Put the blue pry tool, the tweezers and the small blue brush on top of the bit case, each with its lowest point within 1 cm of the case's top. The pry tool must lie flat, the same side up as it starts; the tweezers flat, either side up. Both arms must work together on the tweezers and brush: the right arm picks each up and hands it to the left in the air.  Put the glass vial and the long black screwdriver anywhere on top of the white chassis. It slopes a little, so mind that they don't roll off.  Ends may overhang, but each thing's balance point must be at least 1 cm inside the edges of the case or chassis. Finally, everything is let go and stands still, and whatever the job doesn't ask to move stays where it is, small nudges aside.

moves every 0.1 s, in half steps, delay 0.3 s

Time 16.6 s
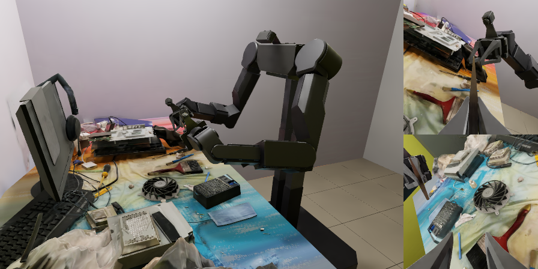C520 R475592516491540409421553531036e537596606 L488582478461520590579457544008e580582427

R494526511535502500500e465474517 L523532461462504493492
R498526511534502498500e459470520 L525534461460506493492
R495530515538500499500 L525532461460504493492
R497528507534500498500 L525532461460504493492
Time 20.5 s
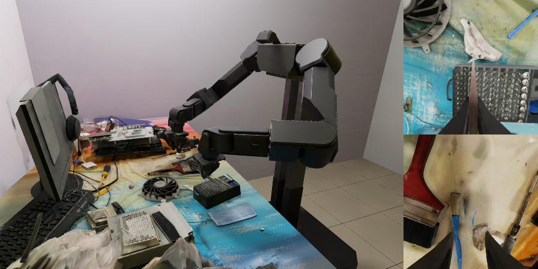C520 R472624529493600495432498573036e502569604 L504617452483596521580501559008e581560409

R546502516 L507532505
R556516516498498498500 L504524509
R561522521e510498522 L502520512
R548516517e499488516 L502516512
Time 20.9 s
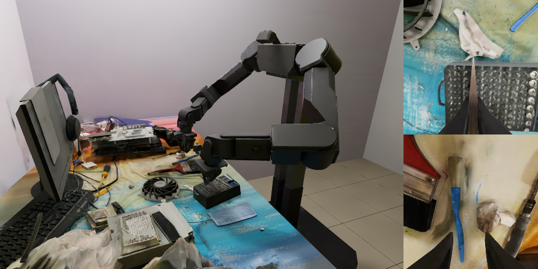C520 R482628536493600495433499574036e504567611 L506623452484597520581501558008e582562409

R537518513 L503514514
R527522503 L501514514
R527528503 L501514514
R523532504 L500514512
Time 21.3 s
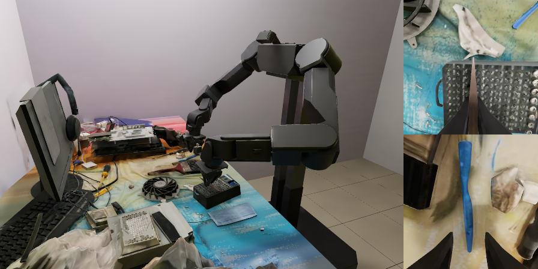C520 R491632541493600496433498574036e507568616 L507624451484597520581501559008e582562409

R506518497e494498491 L502508510502502500519
R501510496e490494490 L500504502500500500519
R499504496502500498492 L500502500500500500516
R498506498500500500492
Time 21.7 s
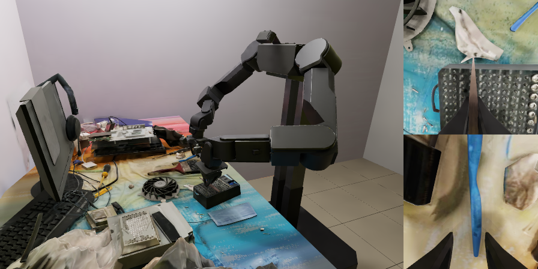C520 R495637541493600494433499574036e508569616 L507625453485597521581501558009e582563410

R498508498500500500486 L500494500
R496508501502502500491 L502486500
R494508503502502500484 L502470502508498500510
R493508503502502500488 L502458502515498503510
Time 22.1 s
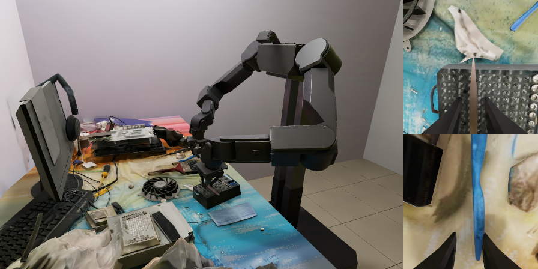C520 R495637541493600494432500573026e507569616 L507626453485597520581501558026e582563410

R489506506502504500486e489490496 L497448496522498506506
R487506507502504500493e489488496 L502446487527494505500
R485504509504500501494 L501452482530490507500
R481502508502502502494 L501456484534490506500
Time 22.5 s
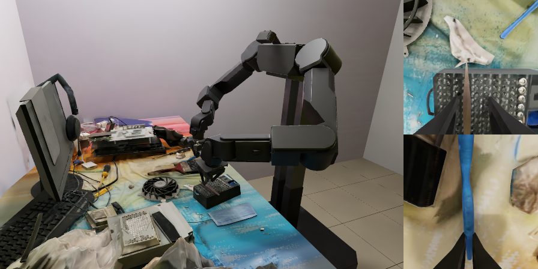C520 R495637540493600493432500573006e507568615 L508622456486595529581494558034e583563410

R483494507500502500494 L505464483533488502500
R487486507 L507470484533488502500
R487464498490500500494 L506468489533490502500
R495446483479496498494 L504468487535488502500
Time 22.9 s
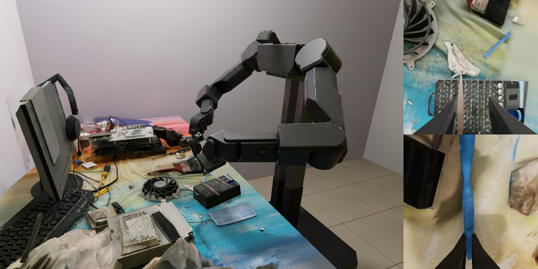C520 R495637540494600494431500573005e506567615 L507612457481584551580483558035e587561407

R494426469469494498495 L502468489533488502500
R499422462465494496495 L506472487531488500500
R497442472476496501495 L504482487519492503500
R500448467475494499495 L502482487519492503500
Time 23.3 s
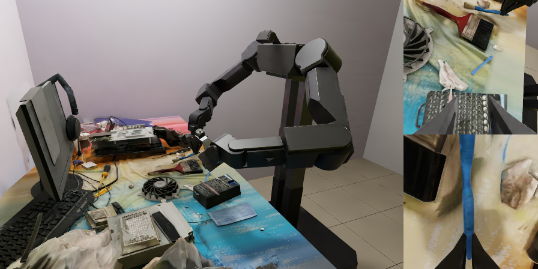C520 R494632540496599486431508572005e506564619 L508606460476567571577468556035e590561407

R506442456469492496495 L503472493529492503500
R500450467475496499495 L502480491520492500500
R504454467477496496495 L500484492520492500500
R510448455471494495495 L500470500529492503500
